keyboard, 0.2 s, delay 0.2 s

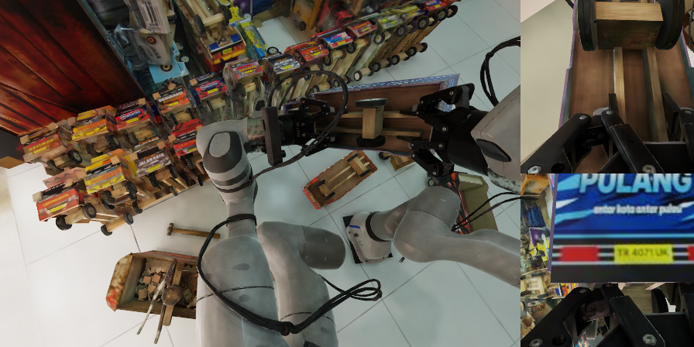R 297 312 199, -6 76 65, 21 65 -73, 43. L 218 399 252, 97 -23 6, 20 64 -74, 43. Camera 931, 7 95 30, 100 -7 0

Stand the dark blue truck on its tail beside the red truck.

R> z32 L> x40
